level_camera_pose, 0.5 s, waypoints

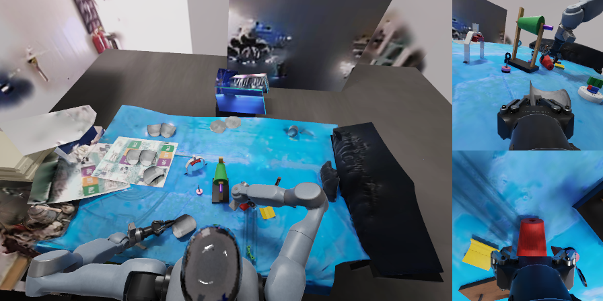R 180 1216 548, 27 92 27, -71 0 70, 90. L -266 1198 408, 83 30 47, 54 -21 -82, 12. Camera 1242, 2 79 62, 100 -3 0
R545804387527592527429500570090 L433800352583530547554479418012

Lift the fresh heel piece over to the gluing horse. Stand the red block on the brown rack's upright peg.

R545805387527592527429500571052 L434799353583530547553479418000
